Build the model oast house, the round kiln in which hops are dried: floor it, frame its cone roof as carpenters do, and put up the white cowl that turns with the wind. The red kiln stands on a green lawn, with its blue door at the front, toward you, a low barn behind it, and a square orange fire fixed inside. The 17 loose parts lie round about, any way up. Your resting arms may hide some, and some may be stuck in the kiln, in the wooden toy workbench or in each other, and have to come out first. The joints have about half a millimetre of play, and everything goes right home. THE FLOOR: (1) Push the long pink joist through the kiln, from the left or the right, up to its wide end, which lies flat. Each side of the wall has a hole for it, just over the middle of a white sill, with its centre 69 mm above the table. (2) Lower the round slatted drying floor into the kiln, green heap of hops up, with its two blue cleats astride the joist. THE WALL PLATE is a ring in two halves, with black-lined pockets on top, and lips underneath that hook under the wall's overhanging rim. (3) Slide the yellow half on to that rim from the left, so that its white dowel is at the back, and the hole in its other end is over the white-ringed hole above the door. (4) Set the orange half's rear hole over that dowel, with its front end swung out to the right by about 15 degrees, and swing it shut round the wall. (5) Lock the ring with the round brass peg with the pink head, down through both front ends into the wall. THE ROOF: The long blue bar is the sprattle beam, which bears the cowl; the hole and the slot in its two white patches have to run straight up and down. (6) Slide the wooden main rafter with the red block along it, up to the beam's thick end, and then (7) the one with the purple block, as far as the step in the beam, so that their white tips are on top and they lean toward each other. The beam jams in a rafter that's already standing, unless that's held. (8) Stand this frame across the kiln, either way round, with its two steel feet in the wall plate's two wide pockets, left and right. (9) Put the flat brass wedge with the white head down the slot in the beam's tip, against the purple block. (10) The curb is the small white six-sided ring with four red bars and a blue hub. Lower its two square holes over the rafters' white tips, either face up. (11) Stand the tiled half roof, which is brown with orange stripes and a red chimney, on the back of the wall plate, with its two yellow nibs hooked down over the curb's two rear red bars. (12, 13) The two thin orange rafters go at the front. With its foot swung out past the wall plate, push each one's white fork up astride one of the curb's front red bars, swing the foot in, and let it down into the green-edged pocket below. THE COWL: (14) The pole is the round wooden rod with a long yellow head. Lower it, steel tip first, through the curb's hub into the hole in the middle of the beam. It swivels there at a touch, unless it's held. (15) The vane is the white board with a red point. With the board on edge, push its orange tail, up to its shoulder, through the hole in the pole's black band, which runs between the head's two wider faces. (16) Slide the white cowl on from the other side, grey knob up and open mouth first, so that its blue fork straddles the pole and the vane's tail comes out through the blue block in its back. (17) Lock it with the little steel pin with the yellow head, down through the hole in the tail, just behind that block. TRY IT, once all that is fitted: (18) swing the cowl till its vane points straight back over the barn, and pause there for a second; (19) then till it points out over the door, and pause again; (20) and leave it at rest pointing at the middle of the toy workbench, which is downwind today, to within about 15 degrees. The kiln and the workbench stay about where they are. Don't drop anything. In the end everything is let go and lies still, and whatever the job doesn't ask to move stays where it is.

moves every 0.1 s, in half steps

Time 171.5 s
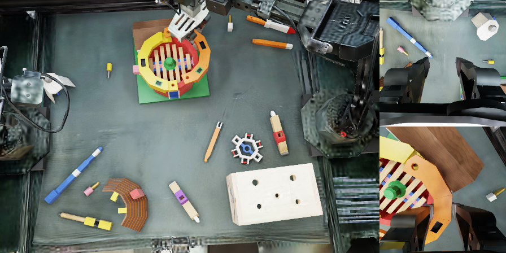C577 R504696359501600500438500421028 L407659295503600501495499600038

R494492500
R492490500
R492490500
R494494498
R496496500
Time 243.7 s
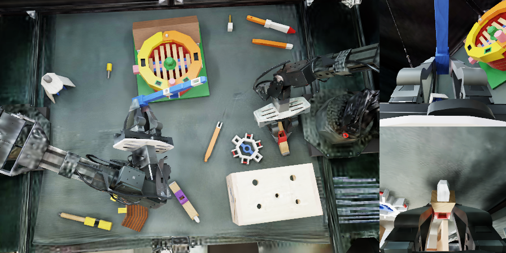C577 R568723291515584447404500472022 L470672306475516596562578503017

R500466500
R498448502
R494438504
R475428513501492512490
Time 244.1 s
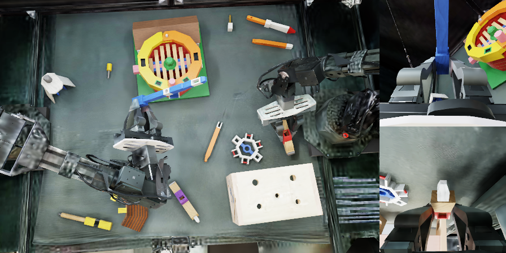C577 R569715291517583447404501471022 L470672306475516596562578503017

R463422520503482520490
R446422527506474526490
R440426531508470529490
R436426532510466531490
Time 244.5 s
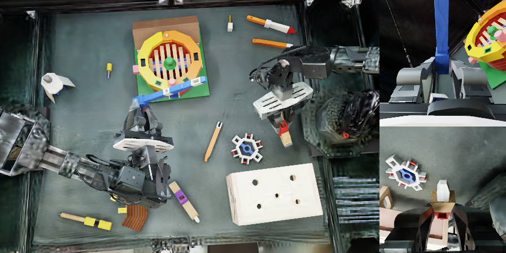C577 R562703295513586452410490457022 L470672306475516596562578503017

R434424532512466533490
R434422530514466533490
R436420528514466533490
R436418526514464531490
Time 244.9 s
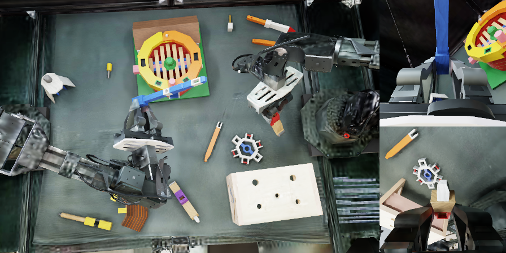C577 R552691299508591460423480439022 L470672306475516596562578503017

R436416526516464531490
R436414524516466531490
R437414522516466531490
R437412518518466531490
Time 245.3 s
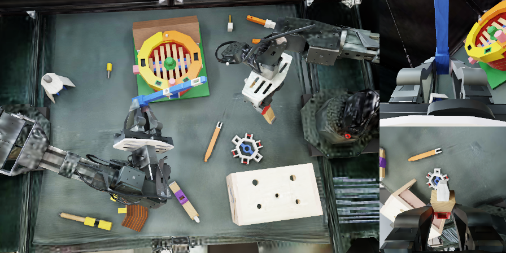C577 R543678303501595469441476423022 L470672306475516596562578503017

R439412516518466531490
R441414515518466529490
R441416513518466529490
R441416511520466529490
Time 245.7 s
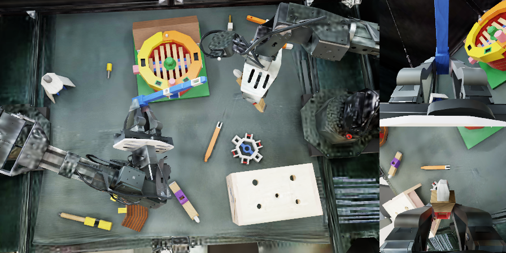C577 R535667305493597478460477411022 L470672306475516596562578503017

R441416509520468529490
R446416505522468529490
R448416505522468529490
R454416501522468529490
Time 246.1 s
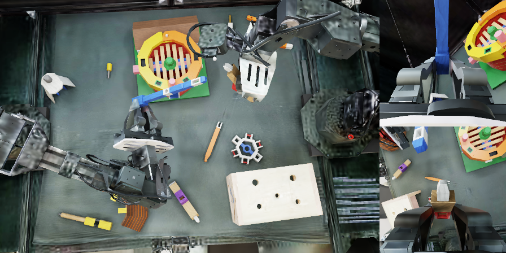C577 R526653306481597488484485402022 L470672306475516596562578503017

R456416501522470529490
R462418500522470531490
R468418498522470531490
R466444498517480525490
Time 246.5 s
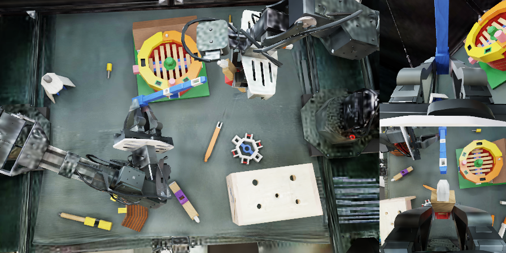C577 R521642306469595496503497400022 L470672306475516596562578503017

R468466498509488519490
R472480500505494512490
R474490500503496510490
R476494499502498508490
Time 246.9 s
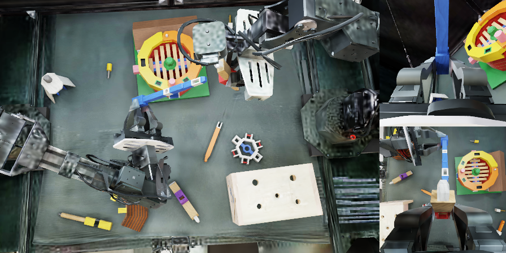C577 R518641306465594498506500400022 L470672306475516596562578503017

R476494499500498506490
R478498499
R476496499502500506490
R480492499502500508490
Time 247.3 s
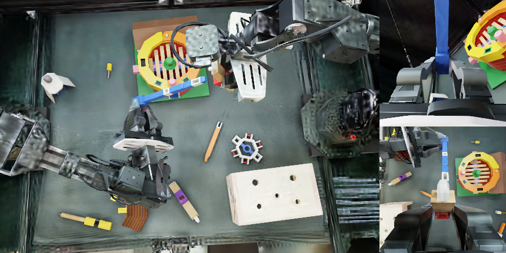C577 R516643306466594497507500400022 L470672306475516596562578503017

R486488499500500508490
R490488501500500506490
R492488502
R492488502
R492486502
R492486502
R492488502
R494488502
R494488500
R494488502
R494488502
R494488502
R494488502
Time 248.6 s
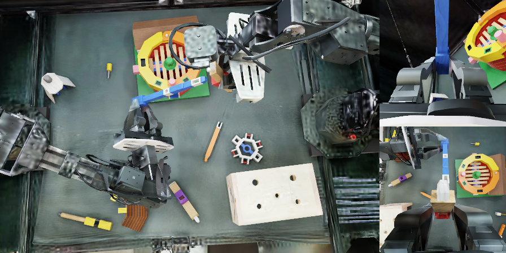C577 R515643305465594498507500400022 L470672306475516596562578503017

R494488502
R494492502
R496494500
R498498500
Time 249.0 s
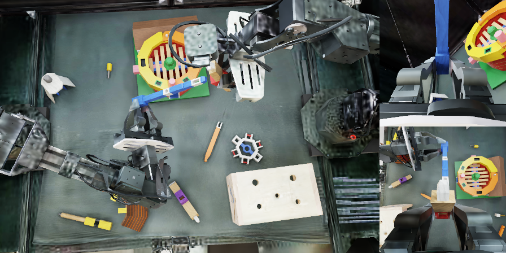C577 R514642305463593498507500400022 L470672306475516596562578503017

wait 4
R496498500500500502490
R492498502502500504490
R494498500
hold
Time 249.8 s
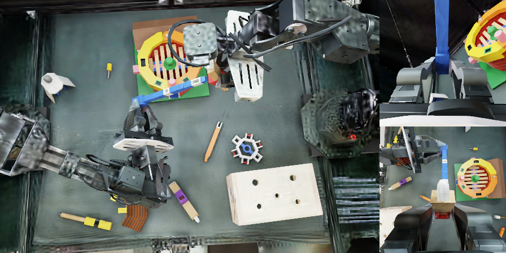C577 R513641306461592498507501400022 L470672306475516596562578503017

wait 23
R498498504
R494496508
R494498506
R492496506
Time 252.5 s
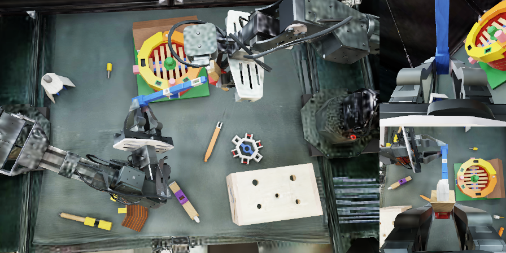C577 R513641306462592498508501400022 L470672306475516596562578503017

R492498506
R492498508
R492500506
R492500506
R492500506
R492498506
R492500506
R492498506
R492500506
R492500506
R492500506
R492500506
R492500506
R486494507498504500490
R479488509
R484488505
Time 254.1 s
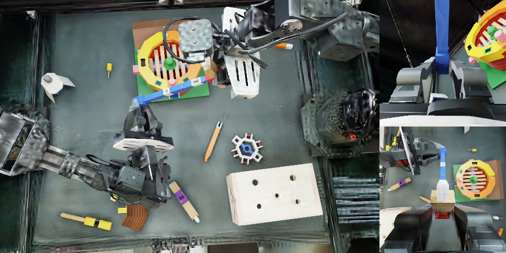C577 R511640307462592498507501400022 L470672306475516596562578503017

R492494504
hold
hold
hold
hold
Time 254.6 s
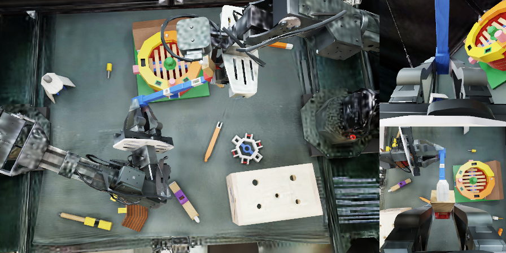C577 R511639307462592498507501400022 L470672306475516596562578503017

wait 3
R502506500
R504512502
R506514502
R506510500
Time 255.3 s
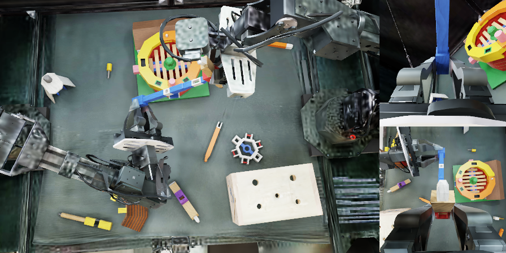C577 R510641307462592498506500400022 L470672306475516596562578503017

R508504500
R506502498
R506500498
R508500498
R508500498
R508500498
R508500498
R506500498
R506500498
R506500498
R506500498
R506500498
R506500500
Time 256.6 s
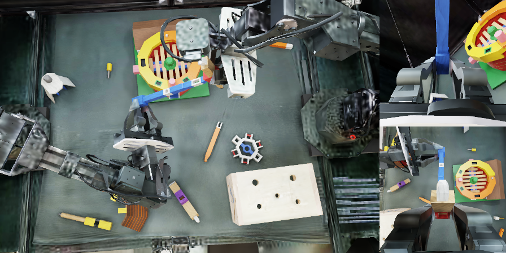C577 R510641307462592498506500400022 L470672306475516596562578503017

R504500500
R504500500
R504500500
R504500500
R504500500
R504500500
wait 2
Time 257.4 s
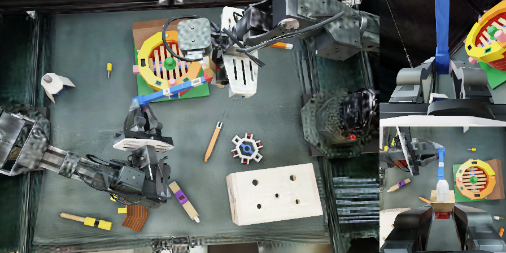C577 R511641307462592498506500400022 L470672306475516596562578503017

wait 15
R504500496
R508500492
R506500492
R504498494
R500502496
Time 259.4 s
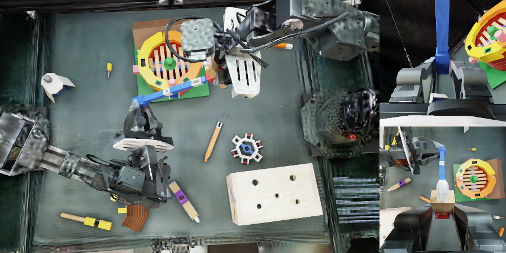C577 R512641307461592498506500400022 L470672306475516596562578503017

hold
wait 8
R496504500
R492508498
R494508498
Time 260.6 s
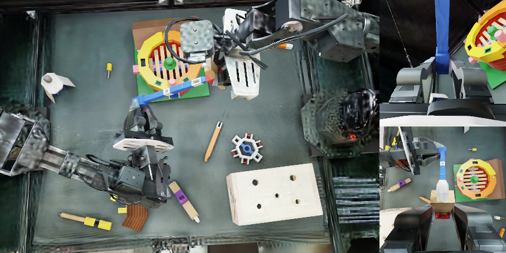C577 R512641306461592498506500400022 L470672306475516596562578503017

R496506500
R498506502
R498506502
R498504502
R498504502
R496506502
R492508502
R490510501
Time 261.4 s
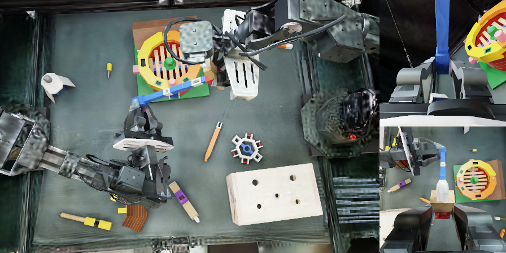C577 R511642306461592498506500400022 L470672306475516596562578503017

R488514501
R488514499
R488514499
R490514499
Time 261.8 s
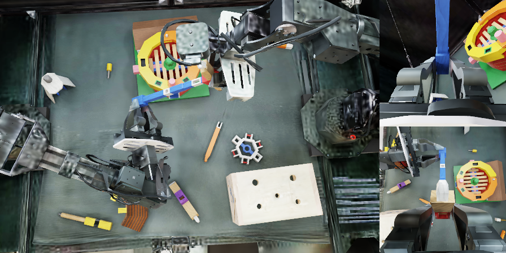C577 R510643306461592498506501400022 L470672306475516596562578503017

R488514499
R492510500
R494508500
R496506500
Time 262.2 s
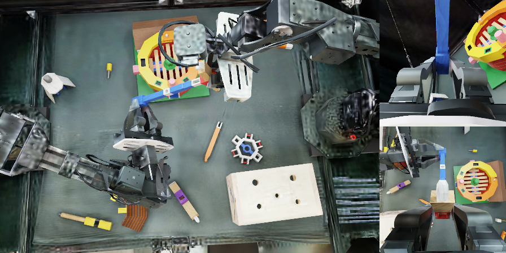C577 R509643306461592498506501400022 L470672306475516596562578503017

R496506500
R496506500
R496506500
R496506500
R496506500
R498504500
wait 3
R496504500
R492506500
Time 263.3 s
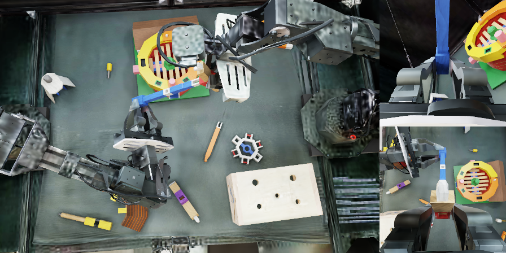C577 R508644306461592498506500400022 L470672306475516596562578503017

R490508499
R490508499
R490506499
R490508499
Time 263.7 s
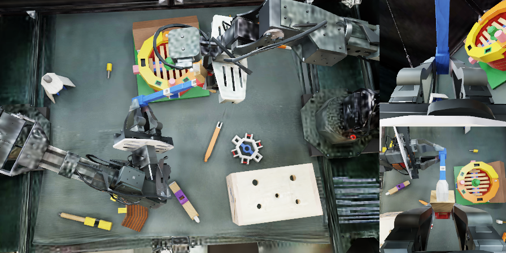C577 R507645306461592498506500400022 L470672306475516596562578503017

R490506499
R490508499
R492504500
R496502500
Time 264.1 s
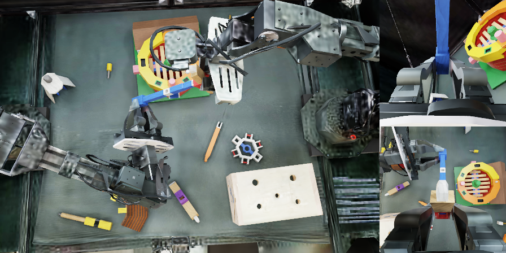C577 R506647306462592498506500400022 L470672306475516596562578503017

R498500500502500502515
R498498500502500502515
R500498500500500502513
hold
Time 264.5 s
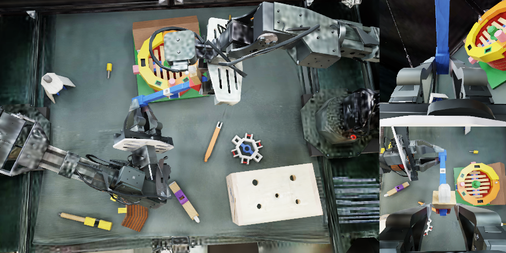C577 R505647306461592499506501400035 L470672306475516596562578503017

hold
hold
hold
R494502500500498498500
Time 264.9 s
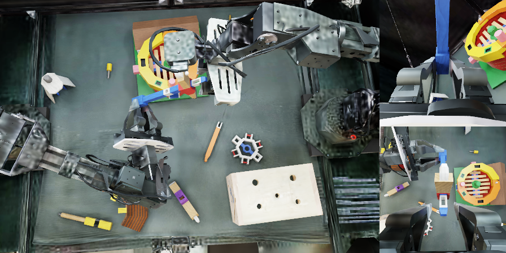C577 R505647306461592498506501400035 L470672306475516596562578503017

R486508501
R480512499
R482506499
R482502499
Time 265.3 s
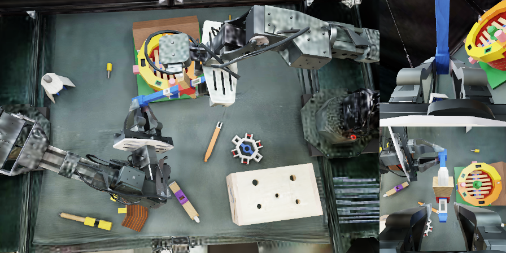C577 R504649306463593498506501400035 L470672306475516596562578503017

R482502501502500500500
R480502499
R480504499
R482502499
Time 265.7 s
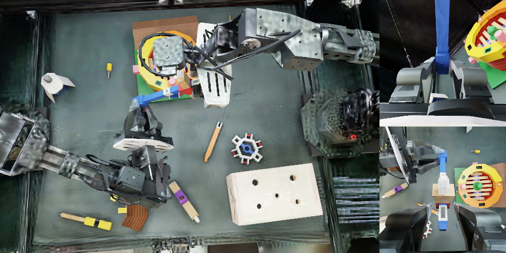C577 R501651306463593499506501400035 L470672306475516596562578503017

R488500499
R490496499
R494494500
R494494500
R494494500
R494494500
R494496500
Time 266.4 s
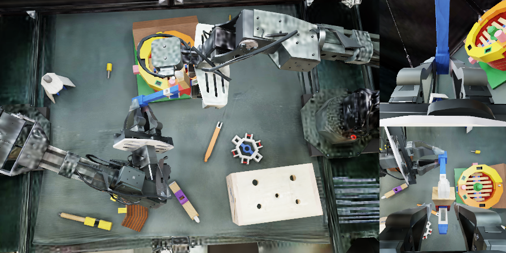C577 R501651306463593499506501400035 L470672306475516596562578503017

R494494500
R496496500
R496496500
R496498502
R496498500
R496498500
R496498500
R496496500
hold
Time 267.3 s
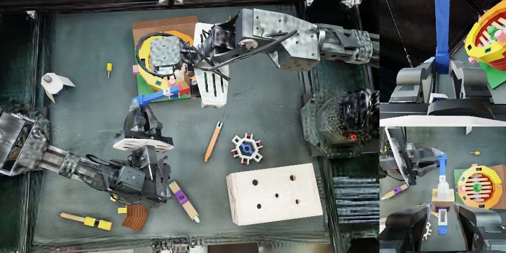C577 R500651306463593499506501400035 L470672306475516596562578503017

hold
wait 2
R500506504500496502500
R500510508498492506500
R499514510496492508500
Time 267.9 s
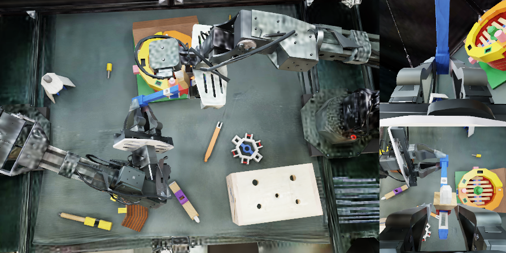C577 R499652306461592497510501400035 L470672306475516596562578503017

R505512514496494508500
R505510516495494510500
R507510514495492510500
R507506512496496506500
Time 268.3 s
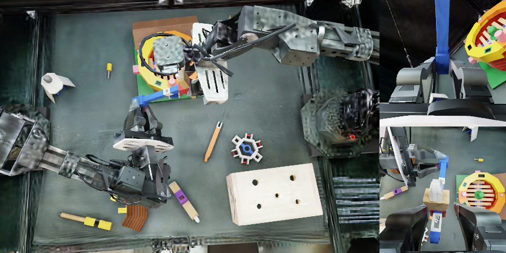C577 R499654307457590493514499401035 L470672306475516596562578503017

R508502508
R508500506
R508498506
R508498506
R508498506
R508498506
R508498506
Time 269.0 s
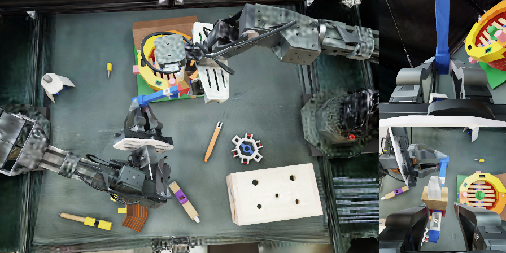C577 R499654307456590492515498401036 L470672306475516596562578503017

R506500506
R504500504
R502500504
hold
